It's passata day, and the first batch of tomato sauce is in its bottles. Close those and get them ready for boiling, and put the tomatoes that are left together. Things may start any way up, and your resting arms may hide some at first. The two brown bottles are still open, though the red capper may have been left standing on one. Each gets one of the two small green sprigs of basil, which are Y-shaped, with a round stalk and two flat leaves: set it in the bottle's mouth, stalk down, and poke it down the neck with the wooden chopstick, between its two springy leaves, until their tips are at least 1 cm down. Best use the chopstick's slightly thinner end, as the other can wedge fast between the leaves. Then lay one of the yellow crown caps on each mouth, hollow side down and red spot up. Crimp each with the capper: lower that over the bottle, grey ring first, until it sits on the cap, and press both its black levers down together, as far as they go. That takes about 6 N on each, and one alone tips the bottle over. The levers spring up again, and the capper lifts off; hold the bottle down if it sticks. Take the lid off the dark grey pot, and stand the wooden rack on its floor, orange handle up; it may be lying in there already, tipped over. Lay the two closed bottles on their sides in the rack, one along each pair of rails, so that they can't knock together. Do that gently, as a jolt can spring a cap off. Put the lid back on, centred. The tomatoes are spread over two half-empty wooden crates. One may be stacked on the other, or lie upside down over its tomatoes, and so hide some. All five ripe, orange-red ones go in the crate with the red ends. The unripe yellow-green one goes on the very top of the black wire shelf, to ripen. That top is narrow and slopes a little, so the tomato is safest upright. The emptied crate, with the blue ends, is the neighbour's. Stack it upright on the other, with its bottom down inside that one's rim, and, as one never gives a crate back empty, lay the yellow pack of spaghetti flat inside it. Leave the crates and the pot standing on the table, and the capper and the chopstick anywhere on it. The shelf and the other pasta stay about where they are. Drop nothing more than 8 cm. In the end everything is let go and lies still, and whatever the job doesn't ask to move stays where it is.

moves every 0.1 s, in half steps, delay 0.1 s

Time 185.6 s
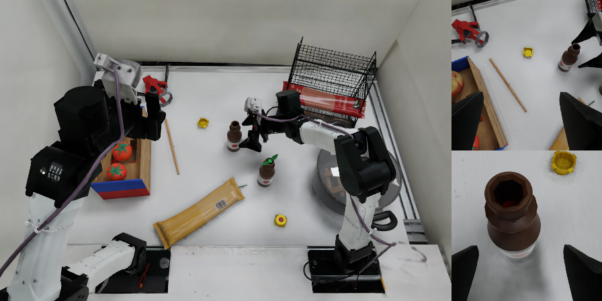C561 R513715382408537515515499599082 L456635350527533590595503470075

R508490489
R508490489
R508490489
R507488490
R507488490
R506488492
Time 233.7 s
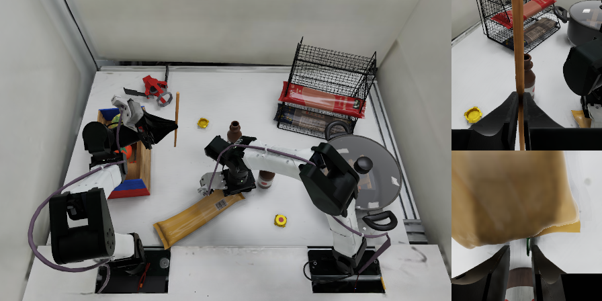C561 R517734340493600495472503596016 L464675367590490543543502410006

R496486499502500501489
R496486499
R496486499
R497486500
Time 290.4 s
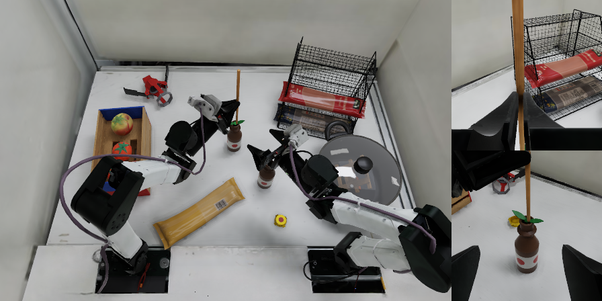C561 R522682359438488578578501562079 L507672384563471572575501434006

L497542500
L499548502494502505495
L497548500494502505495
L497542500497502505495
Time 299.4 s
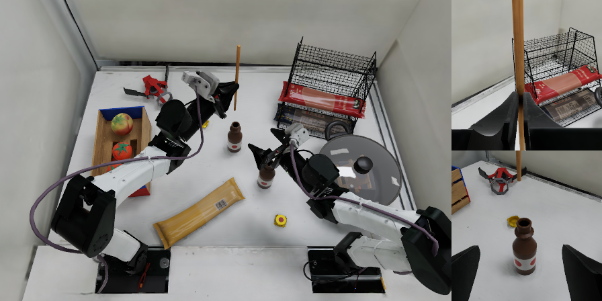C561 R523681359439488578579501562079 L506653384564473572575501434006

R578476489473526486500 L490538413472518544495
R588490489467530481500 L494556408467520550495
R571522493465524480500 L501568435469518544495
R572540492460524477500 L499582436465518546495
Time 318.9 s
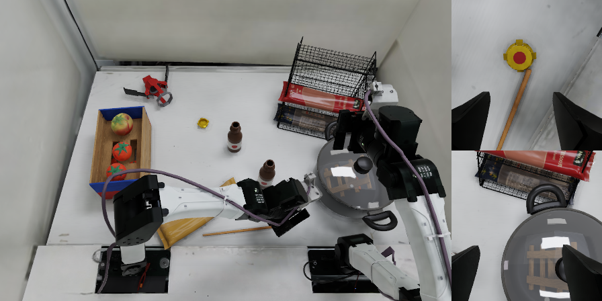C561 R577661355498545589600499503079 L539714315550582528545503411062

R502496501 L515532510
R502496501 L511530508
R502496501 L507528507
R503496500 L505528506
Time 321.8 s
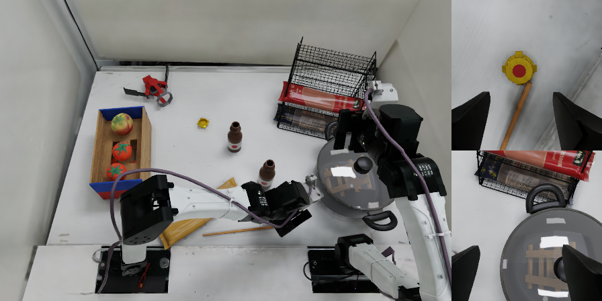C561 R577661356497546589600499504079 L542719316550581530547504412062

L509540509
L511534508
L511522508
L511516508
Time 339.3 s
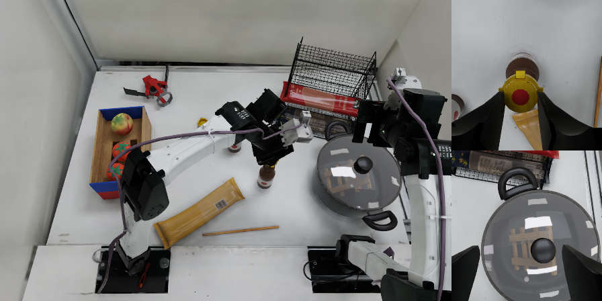C561 R589659355509558581599500490079 L533693351560580509511503401032

L495502507
L497498508
L497496508
L497492508
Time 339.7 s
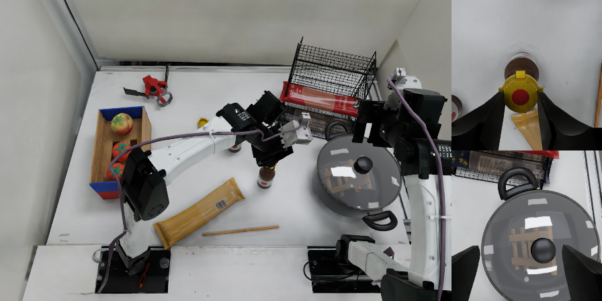C561 R589659355509558581599500490079 L533694351559580509511503401032

L497492508
L495492507
L495492507
L495492507
L495492507
L495492507
L497492505
L499492502
L499494502
L499494502
L499494502
L497494500
L497494500
L497494500
L497494500
L497494500
L497494500
L497494500
L500494500
L500494500
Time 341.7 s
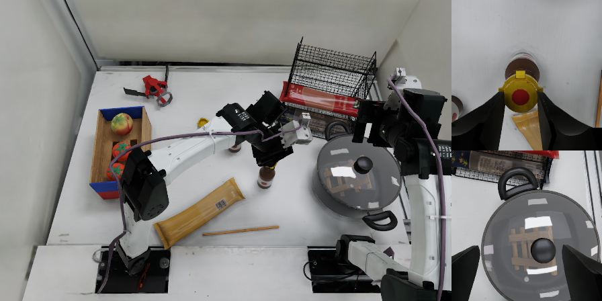C561 R589659355509558581599500490079 L533694351560580509511504401032

L500496500
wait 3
L500502500
L500504500
L500508500
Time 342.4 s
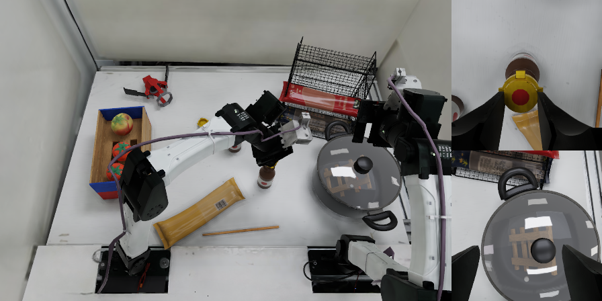C561 R589659355509558581599500490079 L533694351560580510511504401032

L502510501
L502506501
L502502504
hold
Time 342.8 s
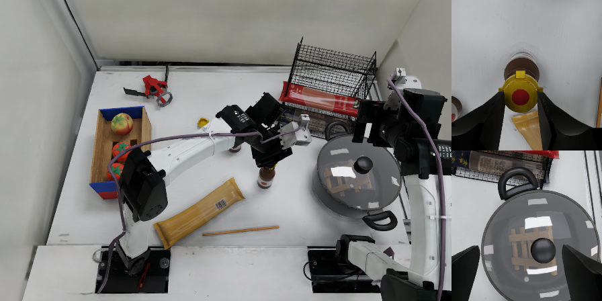C561 R589659355509558581599500490079 L533695351560580509511504401032

hold
L502500501
hold
L502504501
L500508500
L500510500
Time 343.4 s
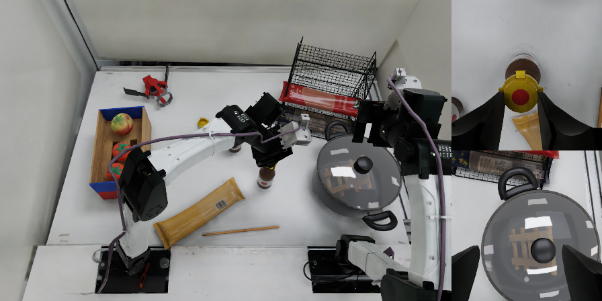C561 R589659355509558581599500490079 L533695351560579510511504401032

L500510500
L502508501
L502510501
L502508501
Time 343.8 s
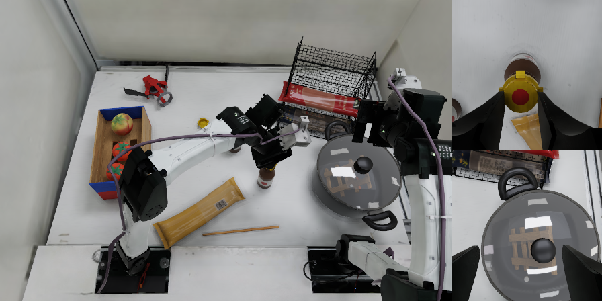C561 R589659355509558581599500490079 L533697351560580509511504401032

L502506501
hold
hold
hold
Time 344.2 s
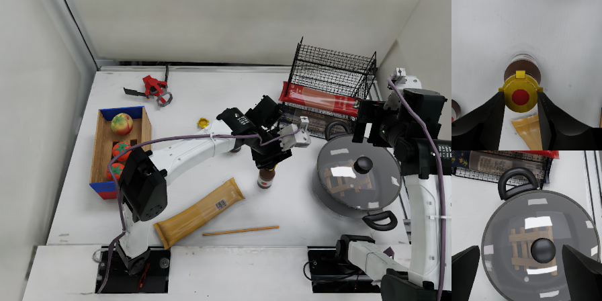C561 R589659355509558581599500490079 L533698351560579510511504401032

hold
hold
hold
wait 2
L500502500500498500523
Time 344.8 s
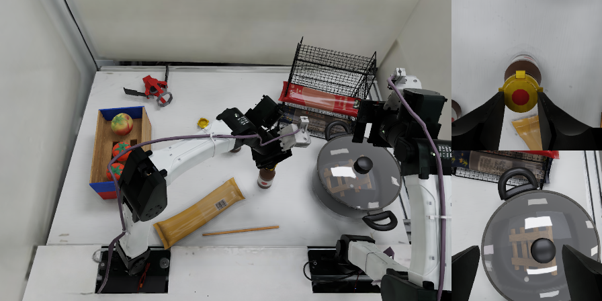C561 R589659355509558581599500490079 L533698351560579510511504401032

L500502500500498500523
L498502499500498500519
hold
hold
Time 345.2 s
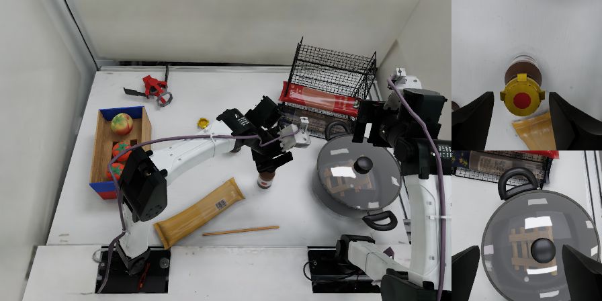C561 R589659355509558581599500490079 L533699351560579510511504401054

L498494499
L498494499
L494484498
L491474499
L488464496
L485454497
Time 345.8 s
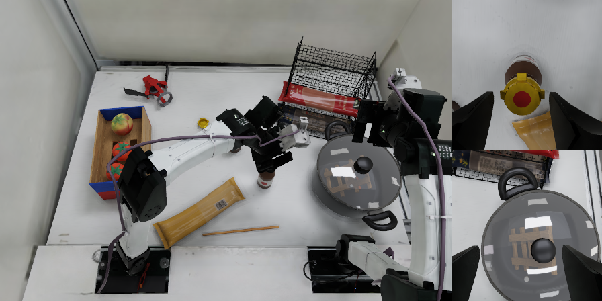C561 R589659355509558581599500490079 L533698351560579510511505401054

L487458498
L491466499
L492480497
L495488497
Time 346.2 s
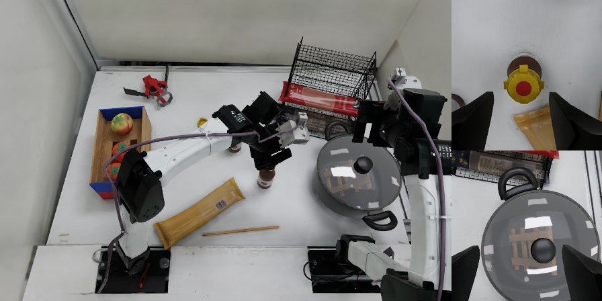C561 R589659355509558581599500490079 L532694351561579511511505401054

L497488498
L497488498
L497488498
L498488499
L498488499
L498488499
L498488499
L498488499
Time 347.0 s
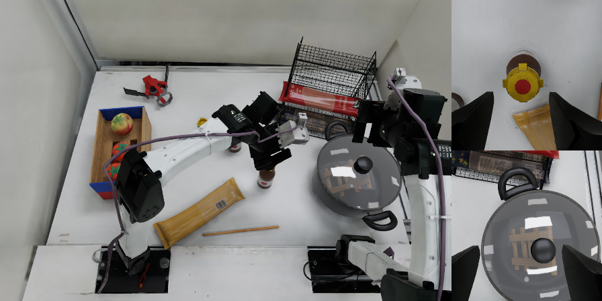C561 R589659355509558581599500490079 L532694351560579511511505401054

L498490499
L498494499
hold
hold
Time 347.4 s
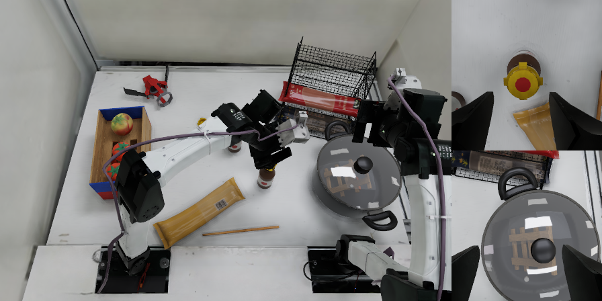C561 R589659355509558581599500490079 L531692351561579511511505401054

hold
hold
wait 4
L483498500500496500507
L466496500499492502507
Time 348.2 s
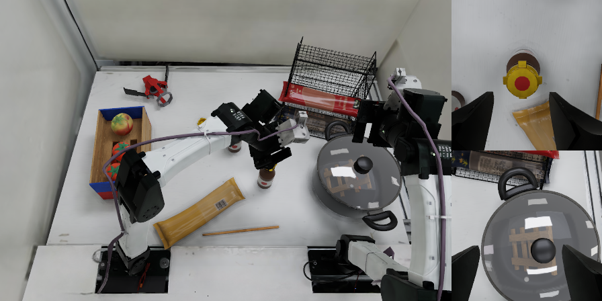C561 R589659355509558581599500490079 L531692351560579511511504401055

L437492500499484502506
L415490499498478503500
L413494498498476503500
L413494502498474503500
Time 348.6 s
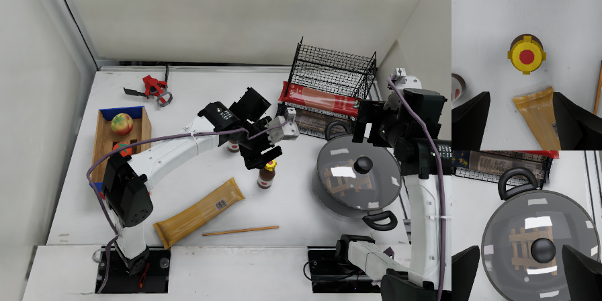C561 R589659355509558581599500490079 L523689351560579514518505402062

L411504501497472505500
L413510502495474507500
L416520519495468507500
L420530534495466507500
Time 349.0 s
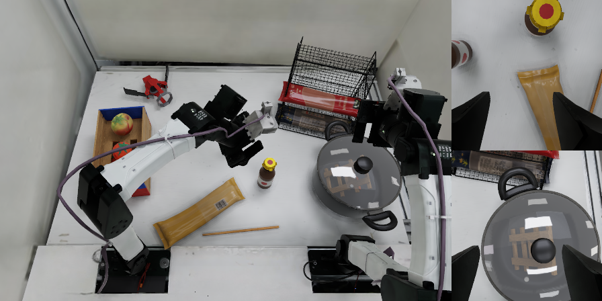C561 R589659355509558581599500490079 L510686352558578522530505405062

L436538536494468508500
L449546552495468507500
L461548563498468503500
L463552574498466503500
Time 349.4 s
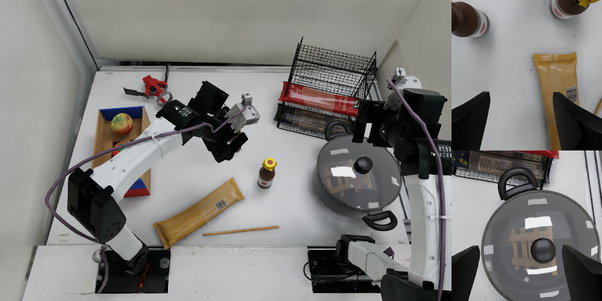C561 R589659355509558581599500490079 L500687357553580530544504410062

L464562582498464503500
L468570585495464504500
L468572585495464504500
L465572585495464504500
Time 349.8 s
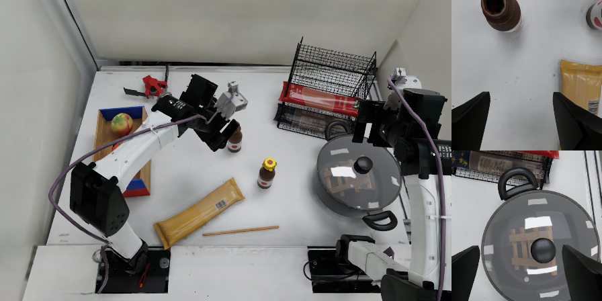C561 R589659355509558581599500490079 L494692368547579538558504419062

L465568585498462503500
L466564586498464503500
L467560589499462502500
L465556592499462502500
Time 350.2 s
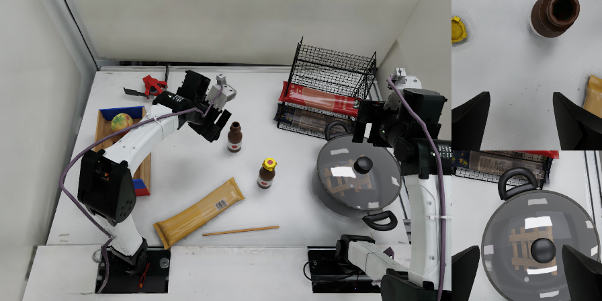C561 R589659355509558581599500490079 L487699379539581544571503430062

L466548594502462501500
L468546595504462501500
L469548590504464501500
L472548583503466502500
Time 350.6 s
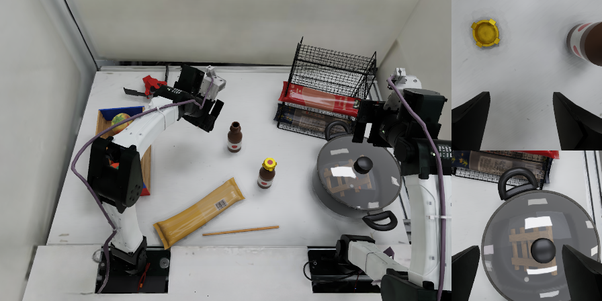C561 R589659355509558581599500490079 L482705391531582549582503443062

L478542563502474501500
L486542551502480501500
L491542540502484501500
L494542540502486501500
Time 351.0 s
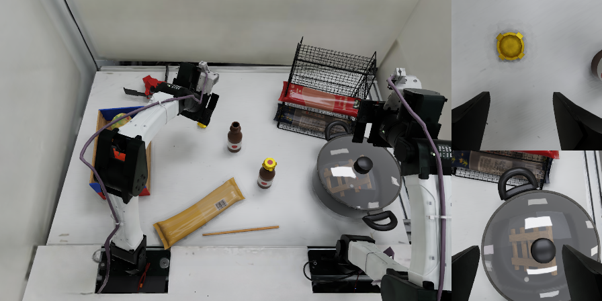C561 R589659355509558581599500490079 L479710399525582552588503453062

L494544537502488501500
L493540534502488501500
L495534528502490501500
L499532526503492502500
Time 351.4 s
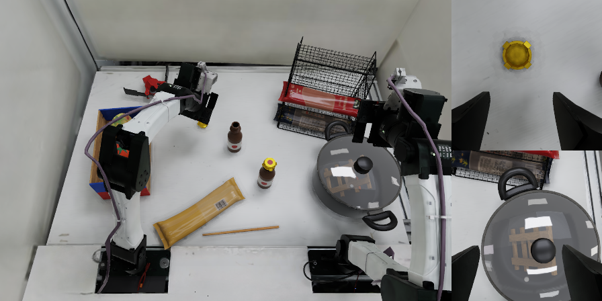C561 R589659355509558581599500490079 L478713402523582553590503456062

L501534523502494501500
L501536523
L501538520
L500534517
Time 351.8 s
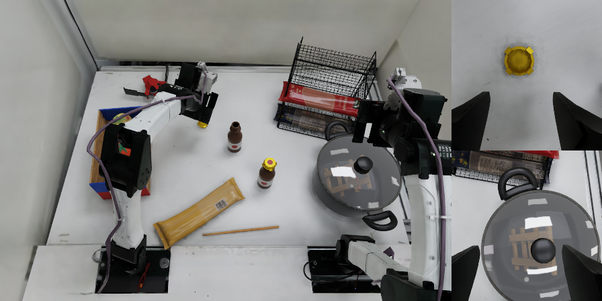C561 R589659355509558581599500490079 L478715404522582553590503457062

L499526516
L498522513
L498524513
L498524513
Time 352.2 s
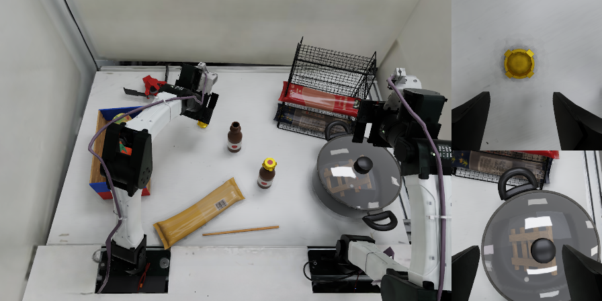C561 R589659355509558581599500490079 L478716404523581554590503457062

L496524512
L498524510
L498524510
L498524510
L498524510
L498524510
L498524510
L497520508
L497518508
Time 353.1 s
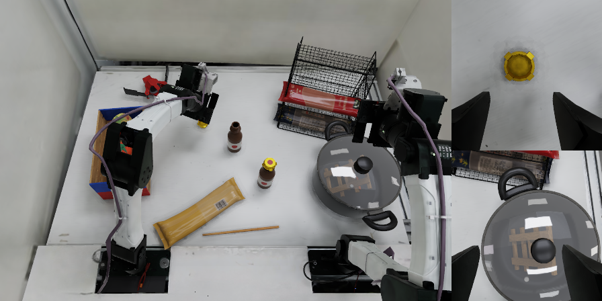C561 R589659355509558581599500490079 L479717405523581554590503457062

L498516506
L498516506
L498518506
L498518506
L498516506
L498518506
L498516506
L498516506
L497518505
L497518505
L497518505
L499530509
L499542512
L501554516
L501558513
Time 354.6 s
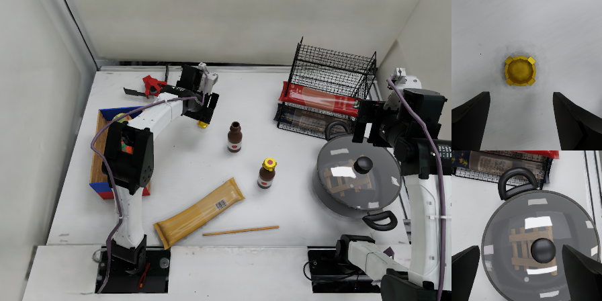C561 R589659355509558581599500490079 L479719406522581554591503458062

L500554510
L500546507
L498542503
L497542500
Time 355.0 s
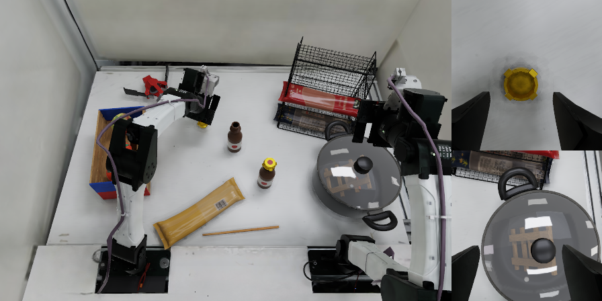C561 R589659355509558581599500490079 L480723408522580555591503458062

L496546499
L497546498
L495546497
L496544495
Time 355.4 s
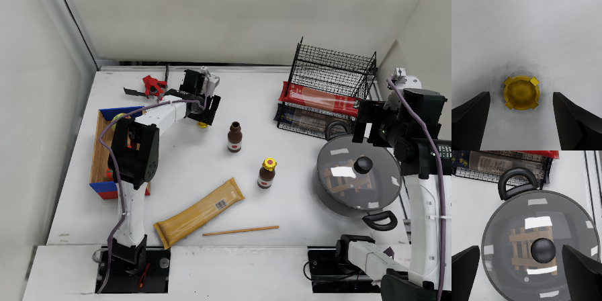C561 R589659355509558581599500490079 L480726410523580556591504458062

L495538494
L494534491
L494532491
L494530488
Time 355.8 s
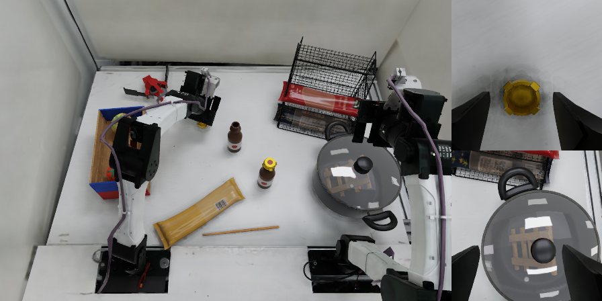C561 R589659355509558581599500490079 L480727410523580556591504458062

L494530488
L494530488
L494530488
L494528488
L494528488
L494528488
L494528488
L494530488
L494526491
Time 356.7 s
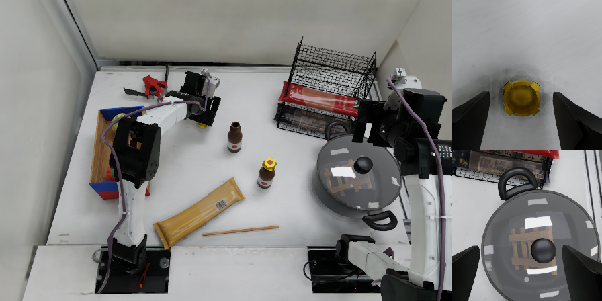C561 R589659355509558581599500490079 L480728410522580555591504458062

L496518495
L498510499
L498506499
L498506499
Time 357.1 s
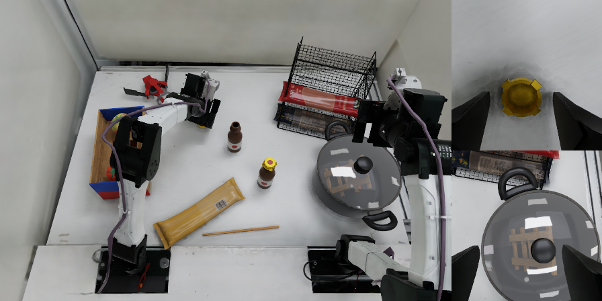C561 R589659355509558581599500490079 L480730409521581554591504459062

L498506499
L498506499
L498506499
L498506499
L498506499
L500506497
L500504497
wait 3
L500502500500500500495
L500500500500500500495
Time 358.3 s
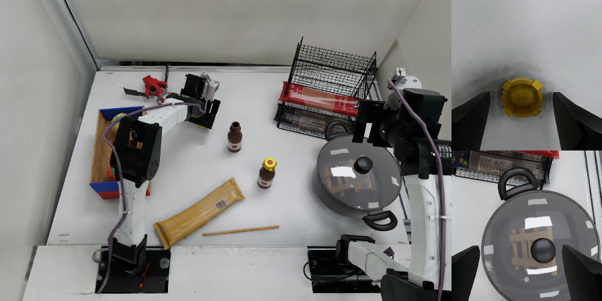C561 R589659355509558581599500490079 L480731409521581554591504459061

L500500500500500500490
L500500500500500500490
L500500500500500500490
L500500500500500500490
